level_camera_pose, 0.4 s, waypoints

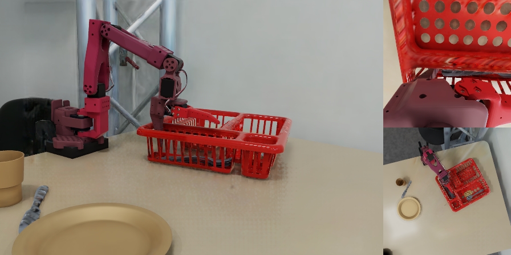R -38 182 648, -8 100 0, 95 8 -29, 115. Camera 219, 1 22 97, 100 -4 0
R491545412492600500595508471115

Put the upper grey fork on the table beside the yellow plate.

R491551411497600500596503471115
